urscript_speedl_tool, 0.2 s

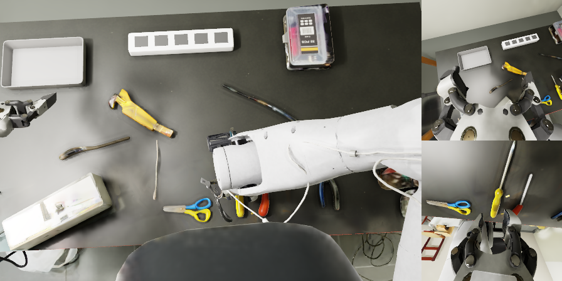R 63 913 62, 1 99 -12, 98 1 21, 43. L -351 675 238, 19 58 79, 98 -4 -21, 121. Camera 969, 0 98 20, 100 0 0

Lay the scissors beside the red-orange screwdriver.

speedl(in_tool([-0.013, -0.125, -0.005, -0.13, 0.42, -1.72]), a=5) # right
rq_move(94) # right
speedl(in_tool([0.000, 0.000, 0.000, 0.00, 0.00, 0.00]), a=5) # left
rq_move(0) # left
